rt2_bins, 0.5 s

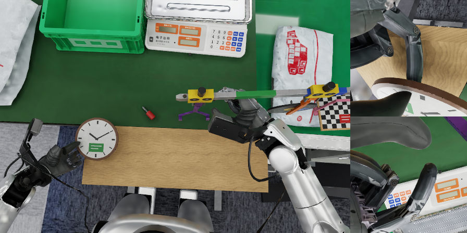R 396 -106 205, 1 76 -65, 100 3 5, 18, tips 65 141 101, 66 139 130, 26 100 80, 22 99 84, 8 124 87. L 285 271 62, 55 -83 -1, -14 -11 98, 5, tips 35 -140 96, 21 -129 141, -11 -109 87, -17 -112 85, -26 -133 88. Camera 209 -22 908, 20 2 -98, 9 -100 0

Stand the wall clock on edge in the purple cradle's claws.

0 128 128 128 128 128 128 201 128 128 128 128 128 128 128 128 128 128 128 128 128 128 128 134 98 154 175 77 96 255 128 128 128 128 128 128 128 128 128 128 128 128 128 128 128
